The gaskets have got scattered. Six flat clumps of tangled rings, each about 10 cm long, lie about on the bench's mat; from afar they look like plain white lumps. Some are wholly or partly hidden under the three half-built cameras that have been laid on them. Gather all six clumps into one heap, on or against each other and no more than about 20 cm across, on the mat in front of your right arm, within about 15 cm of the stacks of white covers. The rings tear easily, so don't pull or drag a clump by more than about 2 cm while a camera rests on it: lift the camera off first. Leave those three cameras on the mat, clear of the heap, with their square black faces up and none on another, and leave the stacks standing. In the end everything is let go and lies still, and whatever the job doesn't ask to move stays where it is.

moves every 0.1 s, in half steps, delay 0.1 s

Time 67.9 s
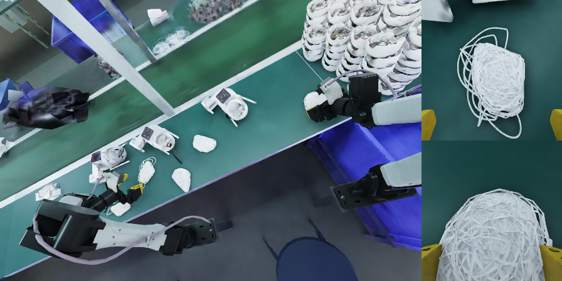C562 R554674350461569561584500554084 L360668284533567566589500455093

hold
R496478499
R496456499
R475444494502494499500
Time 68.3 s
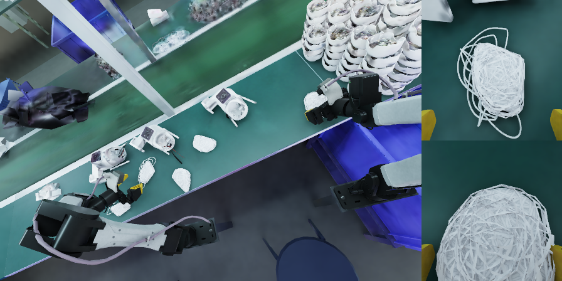C562 R555674348461571558584501554093 L360668284533567566589500455093

R450442492507492498500
R433462478503490495500
R429476470499492494500
R434486468496496491500
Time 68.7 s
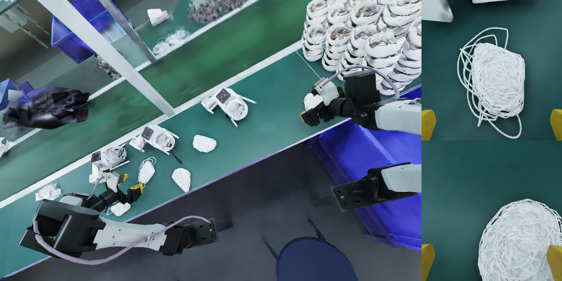C562 R547667344458571556580500560093 L360668284533567566589500455093

R436490466496498491500
R437490470498498491500
R437488472500500492500
R435488472500500492500
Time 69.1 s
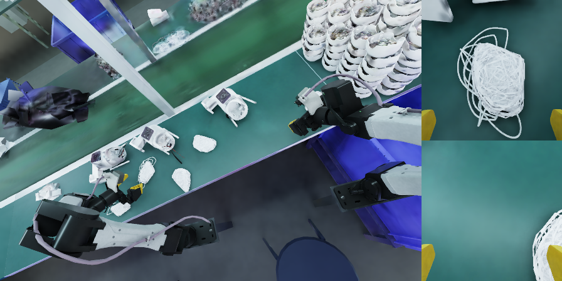C562 R535667335456575550575499566093 L360668284533567566589500455093

R432486473499500494500
R431484477499500494500
R429488479499500494500
R427494480500500492500
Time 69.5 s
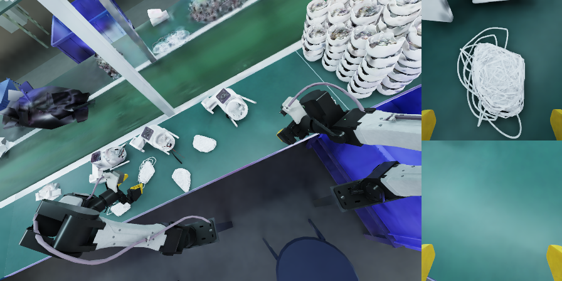C562 R523665328455577546570498571093 L360668284533567566589500455093

R427500478498500491500
R426500482498500491500
R424498484498498491500
R421498487498498493500
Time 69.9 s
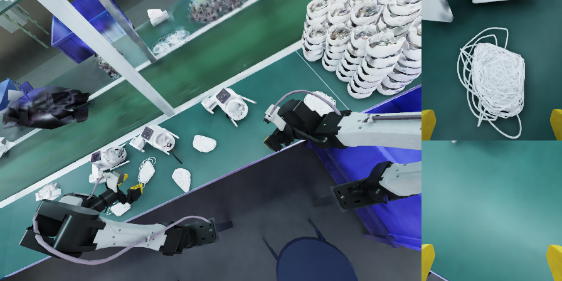C562 R510665323455579542566497575093 L360668284533567566589500455093

R416498488499496494500
R416500490499496494500
R414502490500494492500
R414502491498494491500
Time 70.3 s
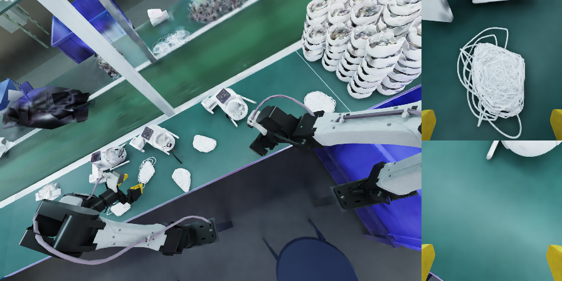C562 R497665320455581538561497579093 L360668284533567566589500455093

R413502493499494494500
R410502497499492496500
R410504497499492494500
R410506497499490494500
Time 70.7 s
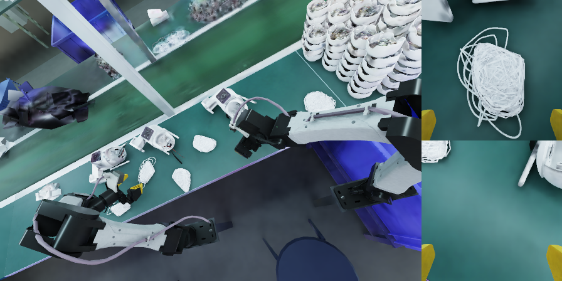C562 R483664319455583533557498582093 L360668284533567566589500455093

R408506496498490493500
R408508496498488493500
R406508496497488495500
R405510492497486495500
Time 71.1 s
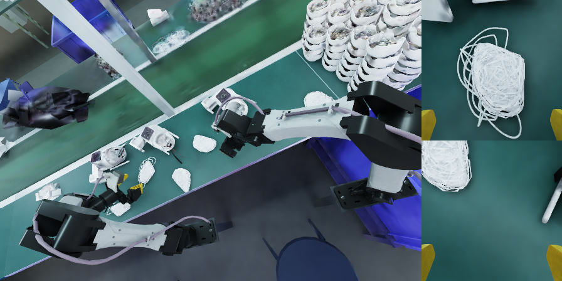C562 R469664320456585530553497585093 L360668284533567566589500455093

R410512491497486495500
R433514488499488498500
R443514488499488498500
R449514488499488496500
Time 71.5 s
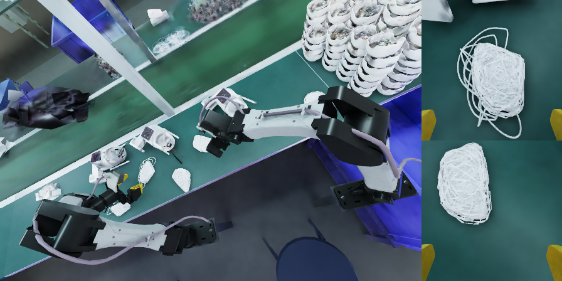C562 R457664320455585527550499587093 L360668284533567566589500455093

R447514489499488496500
R454518487499488494500
R466520486499490496500
R470520487499490496500
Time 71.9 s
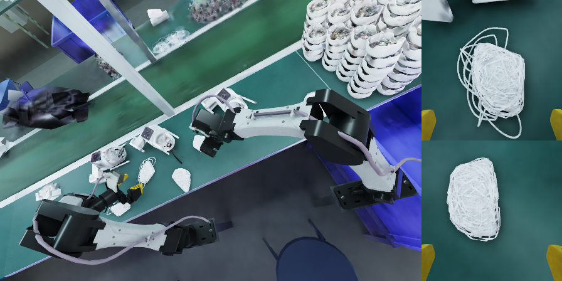C562 R451664321455586525547499588093 L360668284533567566589500455093

R473518485499490496500
R470518487501490496500
R471520485501490494500
R471520485499490494500
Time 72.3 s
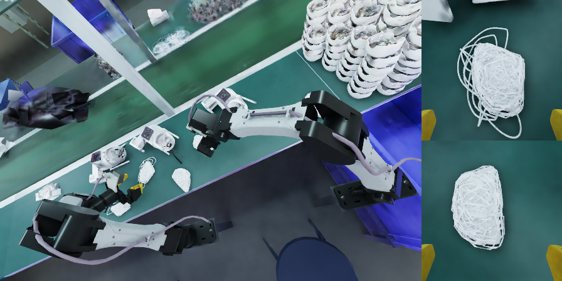C562 R448663321454586524546500589093 L360668284533567566589500455093

R473522485499492494500
R479520487501492496500
R485520486501494496500
R487520485501494496500
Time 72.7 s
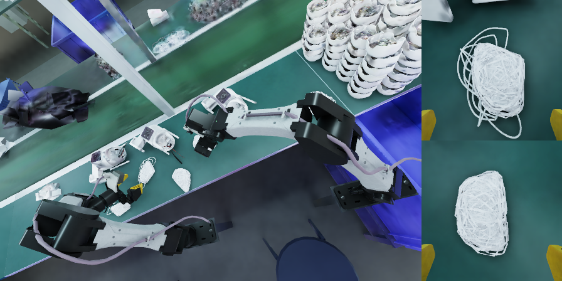C562 R446663321454586523545500590093 L360668284533567566589500455093

R487520487501494496500
R487520487501494496500
R487520487501494496500
R493520488501494496500
R496512493
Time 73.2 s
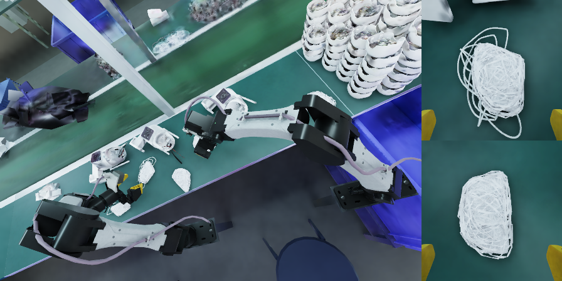C562 R445665319455586522543499590093 L360668284533567566589500455093

hold
hold
hold
hold
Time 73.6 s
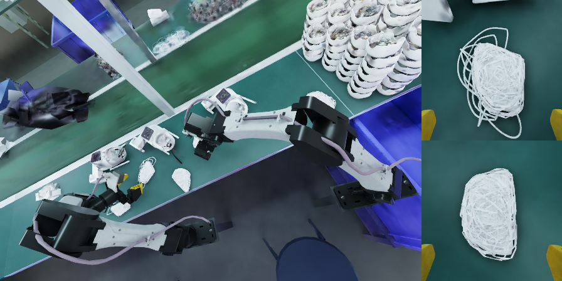C562 R444666319455587522542499591093 L360668284533567566589500455093

hold
R480516505 L516510520
R463530510 L530518536
R469532507 L533514533
R479538503 L532512530498498491500
R478530505 L524514530499496494500
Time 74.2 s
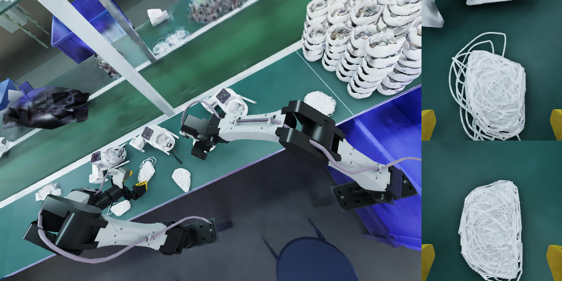C562 R439671320455586522541499591093 L364671288533568566589501454093

R480518505 L521512524501498494500
R487520503 L522512522499498494500
R491520504 L514512518
R493516502 L513510515
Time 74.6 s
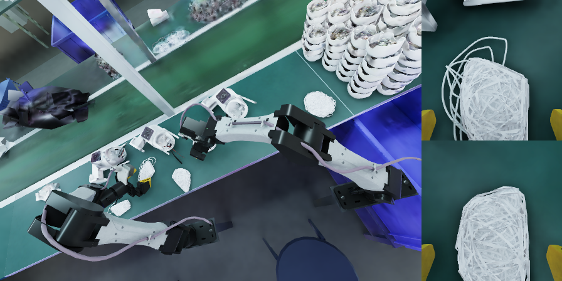C562 R436675321455587522541499591093 L366674292533568565589501455093

R495516503 L514512512501498494500
R495514503 L512514511
R495510503 L513512507501500494500
R493510502 L513514505501500494500
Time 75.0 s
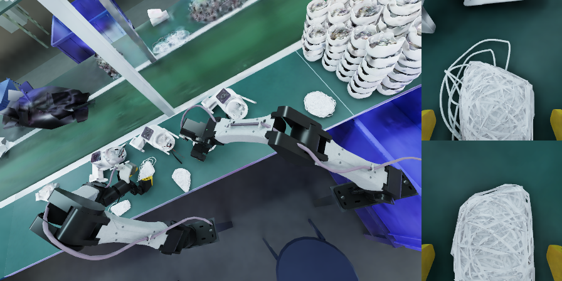C562 R436678321456587521541499591093 L366675294532568566589502455093

R493510502 L511518505501500494500
R495512503 L511522505500500492500
R497514503 L512526503500500492500
R500512502 L512524503500500492500
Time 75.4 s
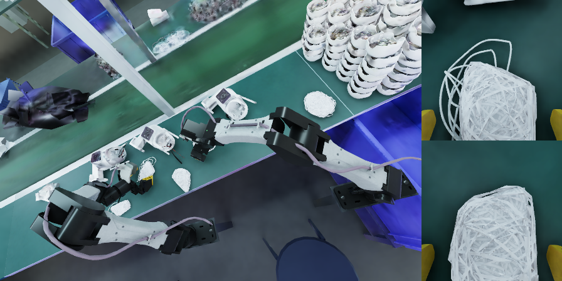C562 R435679321455587521541499591093 L366676294531568566590503456093

R502512500 L514522501500500490500
R504512501 L514520501500502490500
R504512501 L514518501500502490500
R504512501 L514518501500502492500
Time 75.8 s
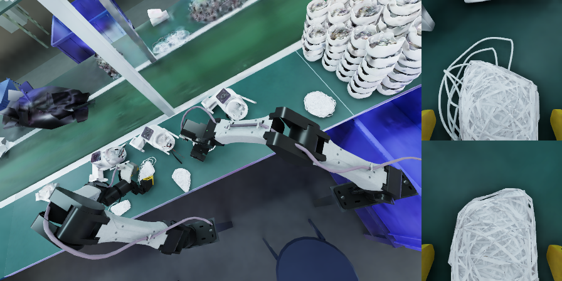C562 R435679321455586522541499591093 L366677294531568566590502456093

R504512499 L512514501500502492500
R504512499 L510512500499500494500
R506512499 L508506502
R507512498 L506506499
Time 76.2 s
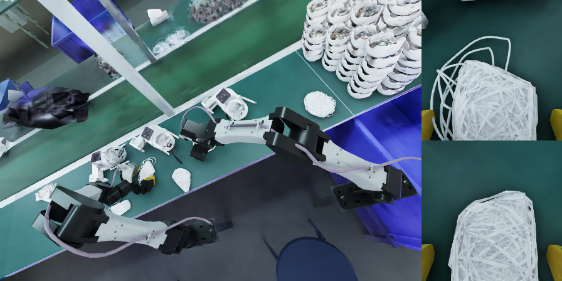C562 R434679322454586522541499591093 L367678294533567566590500456093

R507512498 L504506499
R507512498 L502506499
R507512498 L502506499
R507510498 L501506496
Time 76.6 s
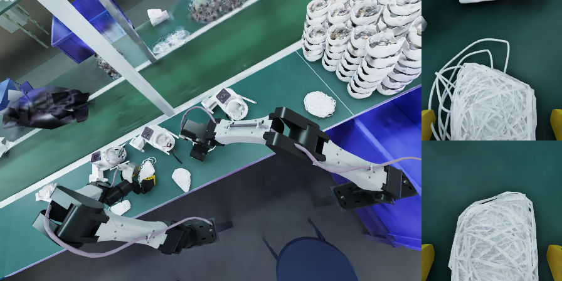C562 R434679322454586522541499591093 L368678295533567567590500455093

R507510498 L501506496
R507510498 L501506496
R507510498 L501506496
R507510498 L501506496
R507510498 L501504496
R507510498 L501504496
R507510498 L501504496
R507510498497502497460 L501504496
R507508498497502497460 L501504496
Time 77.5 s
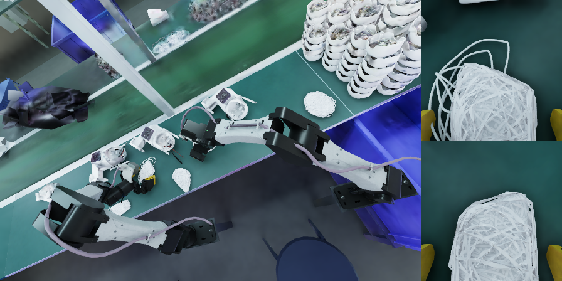C562 R434679322453586522541499591083 L368678295533566567590500455093

R509508498499502496460 L501504496
R506506499499502496460 L501504496
R506506499499502498460 L501504496
R506504499499502498460 L501504496
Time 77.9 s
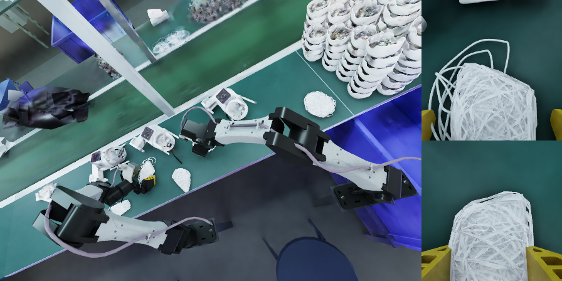C562 R434679322453586522541499591052 L368678295533566567590500455093

R506504499499502498460 L501504496
R507506498499502498460 L501504496
R507482498 L501504496
R506460499 L501504496
R506432499 L501504496
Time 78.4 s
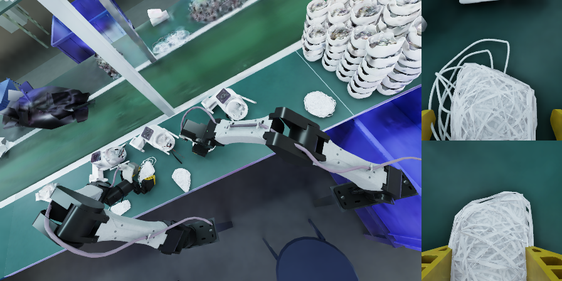C562 R434679321454586521541499591051 L368678295533566567590500455093

R506404501 L501504496
R522392503502506507490 L501504496
R537382507503508513490 L501504496
R553380511506512516490 L501504496
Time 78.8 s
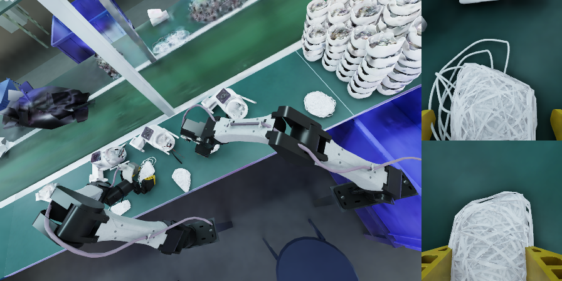C562 R441678319463591518542499591051 L368678295533566567590500455093

R557376518509512521490 L501504496
R559384520511514523490 L501504496
R564396526509514521490 L501504496
R569408531510516519490 L501504496
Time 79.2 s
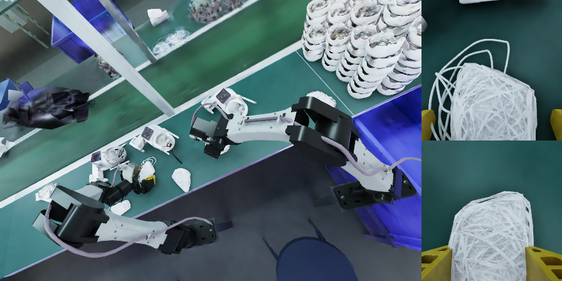C562 R453672316463591519544499590050 L368678295533566567590500455093

R571414531510516517490 L501504496
R571416530510516517490 L501504496
R567416529510516519490 L501504496
R567418531512514519490 L501504496
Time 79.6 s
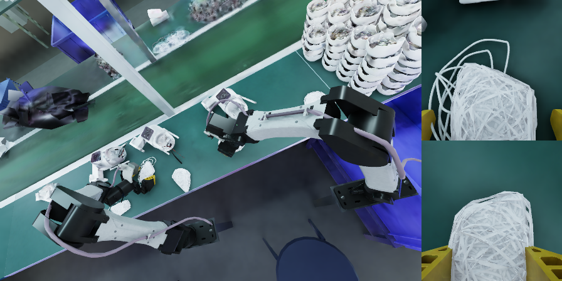C562 R468669316465591521549499587050 L368678295533566567590500455093

R568422533512514519490 L501504496
R570426533512514517490 L501504496
R570428535510514517490 L501504496
R569430537512512517490 L501504496
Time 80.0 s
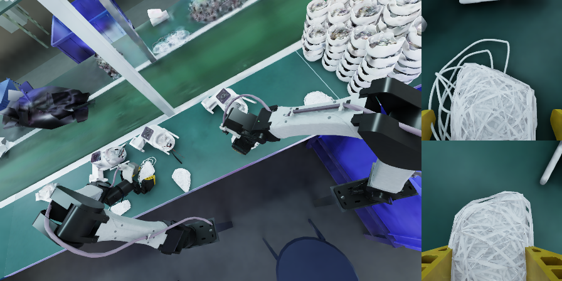C562 R482666317465591523554499584050 L368678295533566567590500455093

R569432539512512517490 L501504496
R566436541512510517490 L501504496
R564438540511508515490 L501504496
R566440543511506515490 L501504496
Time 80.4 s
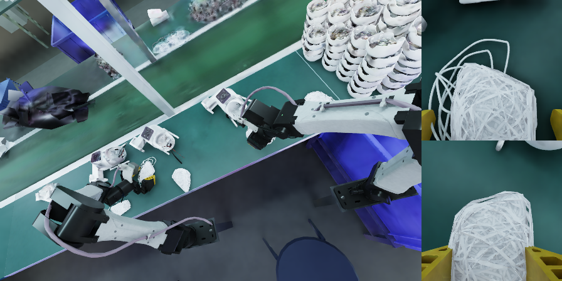C562 R497664320467590527561499579050 L368678295533566567590500455093

R566442541511506515490 L501504496
R566444541511504513490 L501504496
R566446541511502513490 L501504496
R566448543509502513490 L501504496
